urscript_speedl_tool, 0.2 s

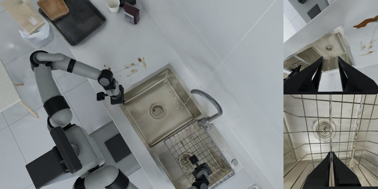R 344 1453 -77, 2 98 21, 84 -13 53, 6. L -118 1251 310, 20 98 1, -7 1 100, 42. Camera 1567, 0 97 26, 100 0 0

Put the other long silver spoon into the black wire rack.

speedl(in_tool([-0.003, -0.001, 0.014, 0.00, 0.00, 0.00]), a=5) # right
rq_move(255) # right
speedl(in_tool([-0.009, 0.003, -0.009, -0.01, -0.01, 0.00]), a=5) # left
rq_move(131) # left
